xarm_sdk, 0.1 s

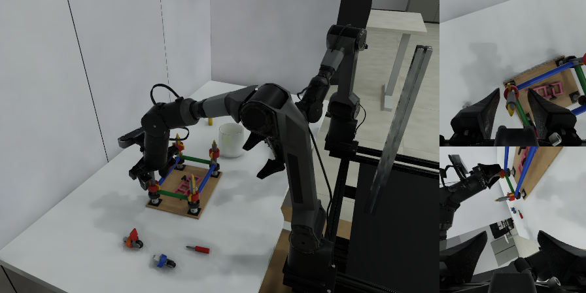R 173 154 135, 40 84 -36, -34 -23 -91, 99. L 415 276 85, 26 -11 -96, -31 -95 3, 55. Camera -31 842 643, 34 -77 -55, -91 -41 0
right.set_servo_cartesian([172.8, 153.6, 134.6, -111.5, 11.2, -29.7])
right.set_gripper_position(844)
left.set_servo_cartesian([414.7, 275.8, 85.1, 178.5, -16.3, -17.4])
left.set_gripper_position(467)

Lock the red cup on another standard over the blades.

right.set_servo_cartesian([172.7, 153.5, 134.5, -111.5, 11.2, -29.7])
right.set_gripper_position(850)
left.set_servo_cartesian([412.6, 279.7, 80.5, 179.6, -10.4, -8.6])
left.set_gripper_position(481)
